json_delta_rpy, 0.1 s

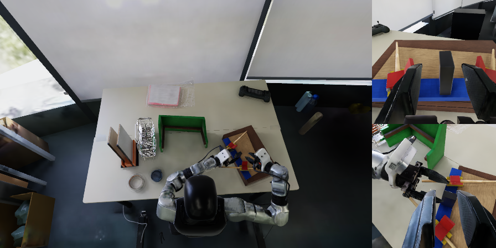R 236 -252 233, 67 56 -49, 64 -77 1, 21. L 283 -214 135, 37 -92 -14, -93 -38 -2, 45. Camera -99 42 1175, 49 0 -87, -3 -100 -2

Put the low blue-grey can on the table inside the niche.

{"right": {"position": {"x": 5.0, "y": 1.5, "z": -9.3}, "rotation": {"roll": 0.0, "pitch": -0.1, "yaw": -2.5}, "grip": 0.53}, "left": {"position": {"x": -2.9, "y": 15.6, "z": 1.3}, "rotation": {"roll": 0.2, "pitch": 0.2, "yaw": 0.5}, "grip": 0.56}}
